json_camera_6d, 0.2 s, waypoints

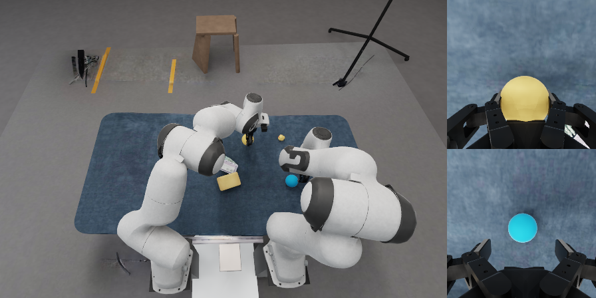R 356 110 1156, 0 51 86, 5 86 -51, 85. L 132 -52 1318, 0 52 86, 4 86 -51, 51. Camera 1181, 0 -52 -86
{"right": {"position": [0.356, 0.110, 1.156], "rotation": [0.999, -0.040, 0.025, 0.047, 0.858, -0.511], "gripper": 0.085}, "left": {"position": [0.132, -0.052, 1.318], "rotation": [0.999, -0.039, 0.022, 0.045, 0.856, -0.515], "gripper": 0.051}}

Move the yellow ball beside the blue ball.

{"right": {"position": [0.356, 0.110, 1.156], "rotation": [0.999, -0.040, 0.025, 0.047, 0.858, -0.511], "gripper": 0.085}, "left": {"position": [0.189, -0.040, 1.317], "rotation": [0.999, -0.037, 0.027, 0.046, 0.856, -0.515], "gripper": 0.011}}
